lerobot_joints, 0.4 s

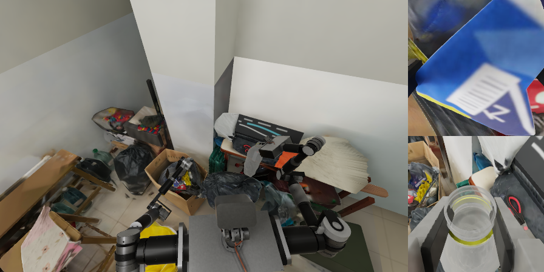R joints 161 -85 -84 -114 42 139 0, 475 -242 680, 62 42 -66, 56 -83 0, 23. L joints -119 -91 130 -67 -2 108 -55, 546 346 152, -8 37 -92, 33 -86 -38, 75. Camera -88 80 1476, 63 -1 -77, -6 -100 -3
{"right_j1.pos": 161.1, "right_j2.pos": -84.9, "right_j3.pos": -83.5, "right_j4.pos": -114.3, "right_j5.pos": 41.6, "right_j6.pos": 138.8, "right_j7.pos": 0.2, "right_grip.pos": 29, "left_j1.pos": -119.1, "left_j2.pos": -91.5, "left_j3.pos": 130.2, "left_j4.pos": -67.4, "left_j5.pos": -2.2, "left_j6.pos": 108.2, "left_j7.pos": -55.0, "left_grip.pos": 92}

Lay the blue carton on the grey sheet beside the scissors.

{"right_j1.pos": 161.1, "right_j2.pos": -84.9, "right_j3.pos": -83.5, "right_j4.pos": -114.3, "right_j5.pos": 41.6, "right_j6.pos": 138.8, "right_j7.pos": 0.2, "right_grip.pos": 22, "left_j1.pos": -119.4, "left_j2.pos": -91.4, "left_j3.pos": 130.1, "left_j4.pos": -69.5, "left_j5.pos": -2.5, "left_j6.pos": 110.1, "left_j7.pos": -54.8, "left_grip.pos": 89}
